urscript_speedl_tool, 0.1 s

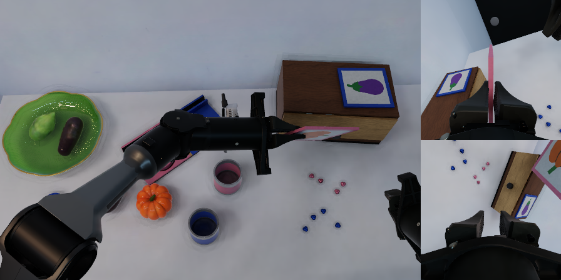R 300 621 227, 0 76 65, -28 -63 73, 23. L 141 592 349, 96 24 14, 5 35 -94, 5. Camera 855, -2 87 49, 100 2 0

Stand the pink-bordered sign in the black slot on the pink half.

speedl(in_tool([0.118, 0.207, 0.001, 0.13, 0.38, 0.65]), a=5) # right
rq_move(141) # right
speedl(in_tool([0.006, 0.060, 0.040, -0.04, -0.13, 0.38]), a=5) # left
rq_move(255) # left
